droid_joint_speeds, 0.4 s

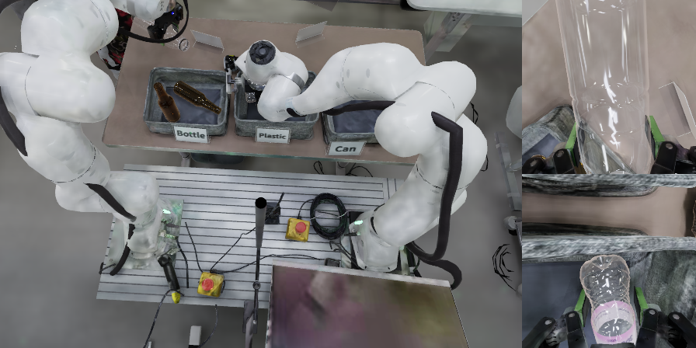R joints 35 17 13 -119 -25 146 -28, 451 36 32, 28 3 -96, 95 10 28, 57. L joints 2 5 -11 -116 14 126 -70, 594 365 142, 11 17 -98, 83 -55 0, 71. Camera -202 4 1004, 33 1 -94, 6 -100 1

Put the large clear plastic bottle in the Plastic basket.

[-0.21, -0.49, -0.01, -0.14, 0.48, -0.31, -0.26, 0.17, -0.26, -0.09, -0.18, -0.04, -0.05, -0.26, -0.69, 0.65]
